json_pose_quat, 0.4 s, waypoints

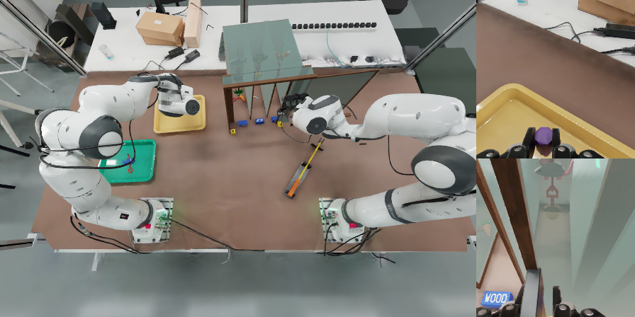R 531 -217 205, 69 12 -71, 17 -99 0, 24. L 654 407 133, 60 49 -63, 64 -77 1, 17. Camera -33 28 1051, 32 1 -95, -1 -100 -2
{"right": {"position": [0.531, -0.217, 0.205], "rotation": [0.033, -0.922, -0.076, -0.378], "gripper": 0.024}, "left": {"position": [0.654, 0.407, 0.133], "rotation": [0.140, -0.848, -0.311, -0.406], "gripper": 0.017}}

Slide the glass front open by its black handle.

{"right": {"position": [0.530, -0.286, 0.212], "rotation": [0.022, -0.923, -0.061, -0.379], "gripper": 0.023}, "left": {"position": [0.654, 0.407, 0.134], "rotation": [0.142, -0.848, -0.310, -0.406], "gripper": 0.000}}
